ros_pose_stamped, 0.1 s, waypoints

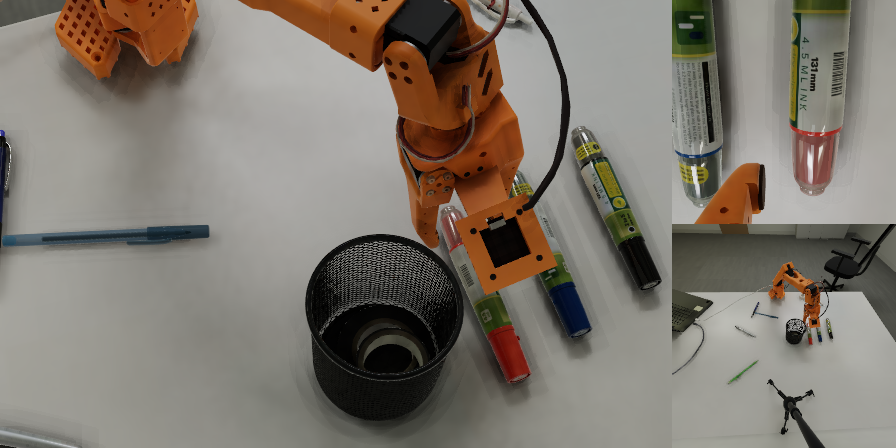R 241 188 66, 26 22 -94, 7 -97 -21, 35. Camera 477 33 581, -44 12 -89, 27 96 0
pose: {position: {x: 0.2406, y: 0.1880, z: 0.0665}, orientation: {x: -0.984, y: -0.021, z: -0.137, w: 0.110}}
gripper: {position: 0.0352}

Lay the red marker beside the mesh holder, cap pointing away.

pose: {position: {x: 0.2054, y: 0.1904, z: 0.0906}, orientation: {x: -0.983, y: -0.056, z: -0.132, w: 0.114}}
gripper: {position: 0.0468}
